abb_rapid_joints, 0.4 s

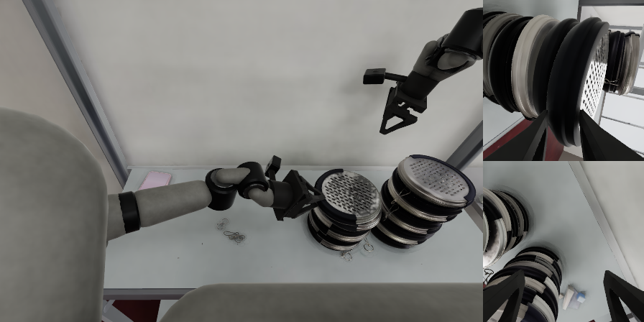R joints -75 53 -66 -78 20 40 -67, 554 -313 270, 8 16 -98, 87 -49 0, 69. L joints -31 38 -66 -112 123 16 11, 389 -122 169, 17 -90 -39, 9 -38 92, 27. Torso joints 710. Base. Camera 65 63 618, 71 -2 -71, -1 -100 2
T_ROB_R: MoveAbsJ [-74.8,53.4,-66.5,-78.5,20.4,40.0,-66.8], vmax, fine, tool0;
T_ROB_R: g_MoveTo 69.1;
T_ROB_L: MoveAbsJ [-30.6,38.2,-65.6,-111.6,123.3,16.3,11.3], vmax, fine, tool0;
T_ROB_L: g_MoveTo 27.4;
Set_torso [709.7];
Set_base [0.0,0.0,0.0];

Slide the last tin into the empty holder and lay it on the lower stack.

T_ROB_R: g_MoveTo 69.4;
T_ROB_L: MoveAbsJ [-33.6,35.6,-67.9,-109.5,124.2,15.0,10.9], vmax, fine, tool0;
T_ROB_L: g_MoveTo 0.0;
